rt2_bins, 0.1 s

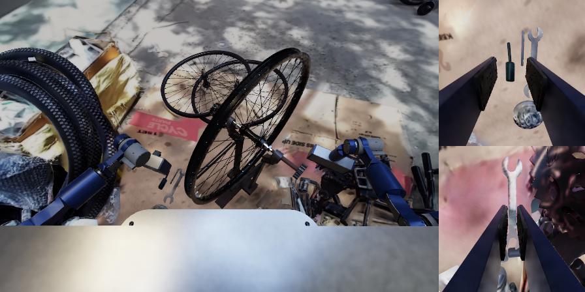R 559 -461 57, 26 -14 -96, -49 -87 -1, 10. L 508 250 121, 19 -9 -98, -38 -93 1, 33. Base. Camera 120 2 918, 54 0 -84, 0 -100 0

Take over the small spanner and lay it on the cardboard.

0 124 131 145 133 128 131 255 128 126 143 125 128 129 159 128 128 128
